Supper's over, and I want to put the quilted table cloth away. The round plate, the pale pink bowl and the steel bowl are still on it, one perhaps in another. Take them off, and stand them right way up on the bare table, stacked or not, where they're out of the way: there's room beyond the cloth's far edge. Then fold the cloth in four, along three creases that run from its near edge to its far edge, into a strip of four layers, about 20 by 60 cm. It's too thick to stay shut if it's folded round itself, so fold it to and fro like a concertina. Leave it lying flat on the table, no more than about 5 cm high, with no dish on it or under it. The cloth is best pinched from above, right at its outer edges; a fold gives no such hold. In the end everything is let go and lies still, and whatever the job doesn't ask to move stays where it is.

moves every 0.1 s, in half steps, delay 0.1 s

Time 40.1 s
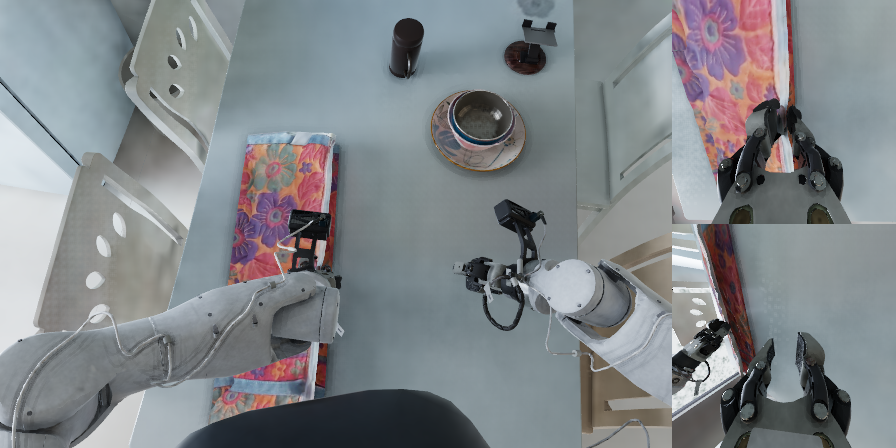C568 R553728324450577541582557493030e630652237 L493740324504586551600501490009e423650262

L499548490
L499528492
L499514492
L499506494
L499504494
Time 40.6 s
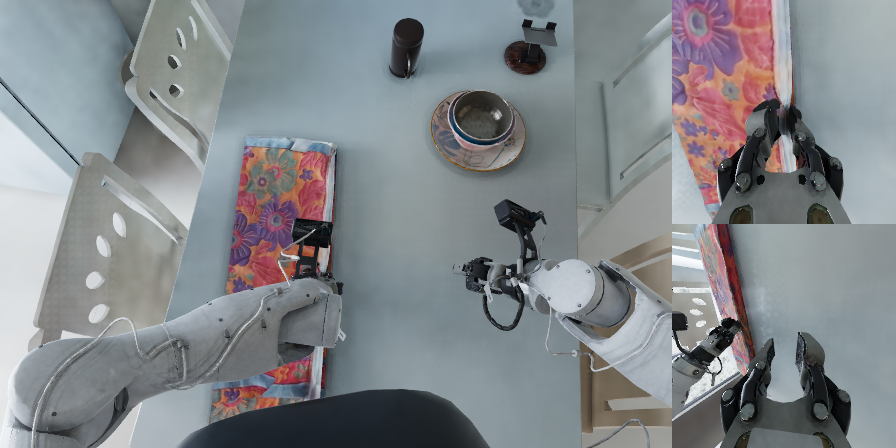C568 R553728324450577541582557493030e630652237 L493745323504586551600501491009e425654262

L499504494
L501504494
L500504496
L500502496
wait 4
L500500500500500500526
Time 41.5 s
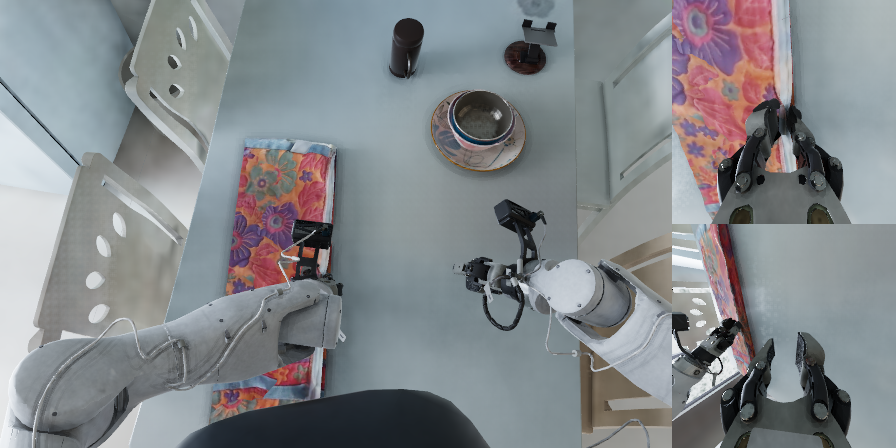C568 R553728324450577541582557493030e630652237 L493746323504586550600501491009e425655261

L500500500500500500526
L500500500500500500520
L500500500500500500505
hold
hold
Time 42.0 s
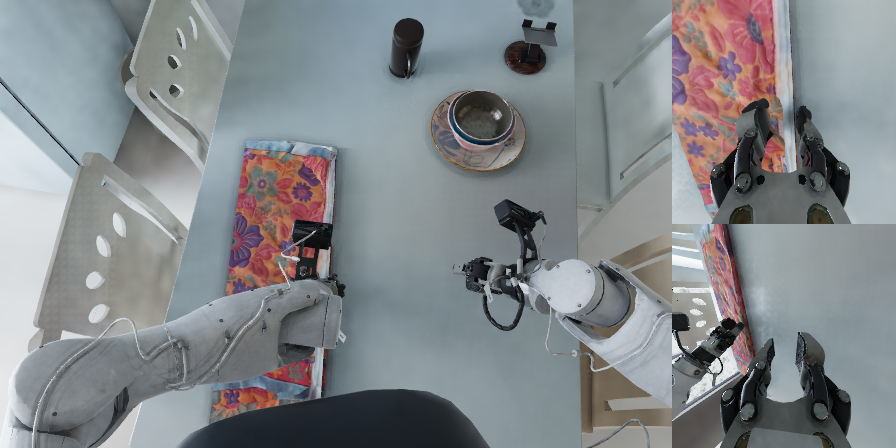C568 R553728324450577541582557493030e630652237 L493746323504586550600501491034e425654262

hold
L500470500
L500440500
L473416506502500500506
L447410503502500500506
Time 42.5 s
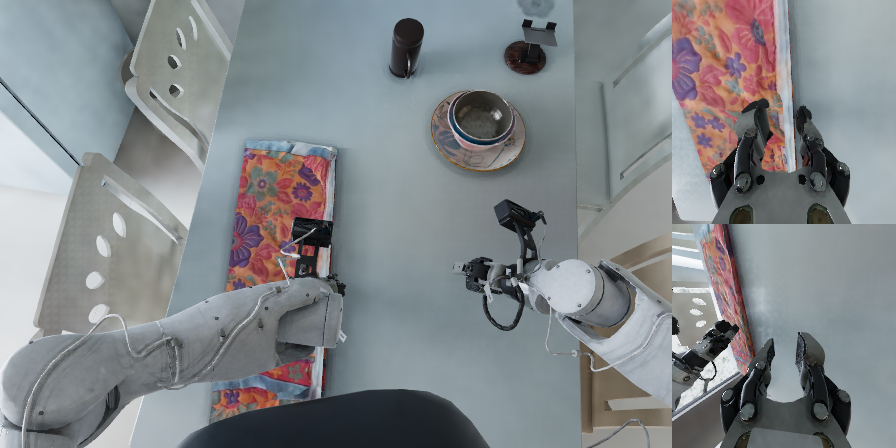C568 R553728324450577541582557493030e630652237 L492739321504587549600501490035e422650262

L410418500502500500515
L390424498502500498513
L376430495502498500519
L378432493502500500513
L400444495502500500513
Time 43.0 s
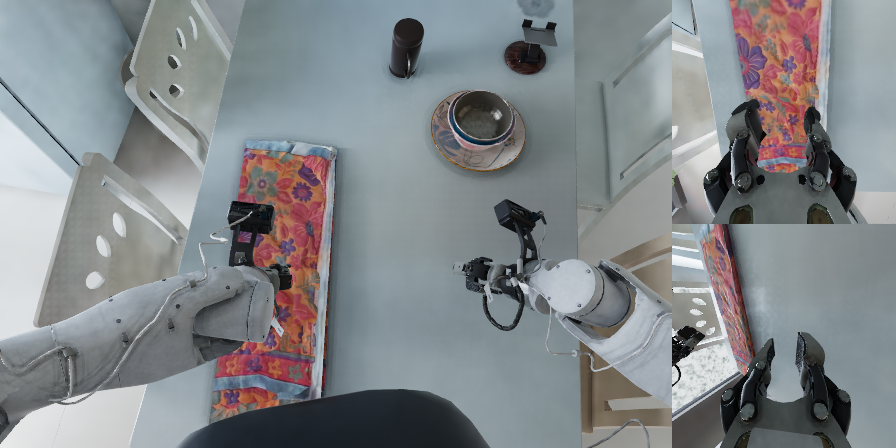C568 R553728324450577541582557493030e630652237 L468721320504587549600501491059e402635255

L420454499502498500508
L460476498
L486490503
hold
hold
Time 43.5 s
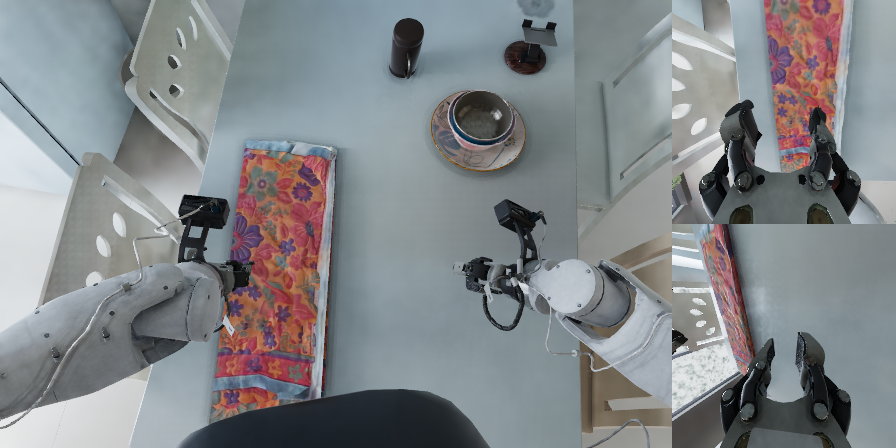C568 R553728324450577541582557493030e630652237 L455714319503587550600501491069e391628247

hold
hold
hold
hold
hold
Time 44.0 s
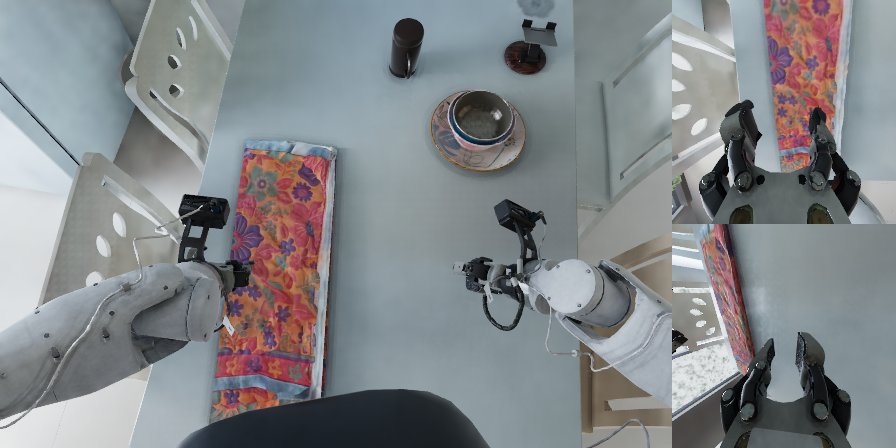C568 R553728324450577541582557493030e630652237 L455714319504587550600501491069e391628247

hold
hold
hold
hold
hold
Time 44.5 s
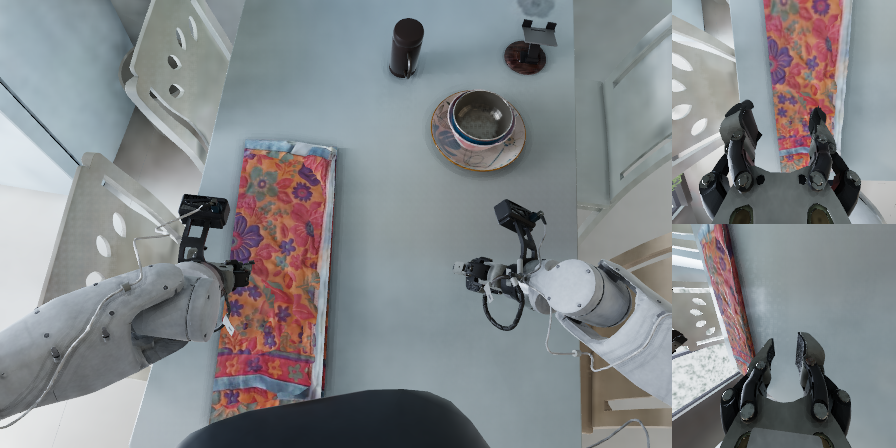C568 R553728324450577541582557493030e630652237 L455714319504587550600501491069e391628247

done
